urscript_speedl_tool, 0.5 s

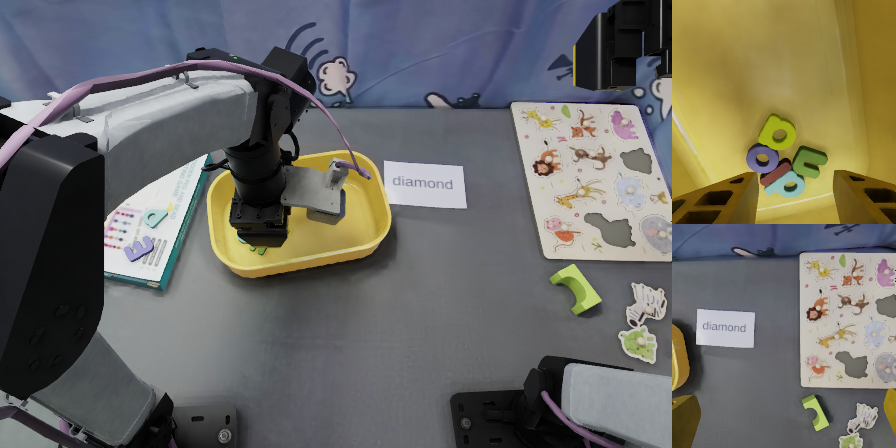R 290 315 313, -2 88 47, 100 0 4, 94. L -68 566 280, 5 100 -4, -2 -4 -100, 39. Camera 625, 3 90 44, 100 -3 0

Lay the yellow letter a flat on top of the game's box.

speedl(in_tool([0.000, 0.000, 0.000, 0.00, 0.00, 0.00]), a=5) # right
rq_move(0) # right
speedl(in_tool([-0.001, -0.001, 0.048, 0.00, 0.00, 0.00]), a=5) # left
rq_move(153) # left
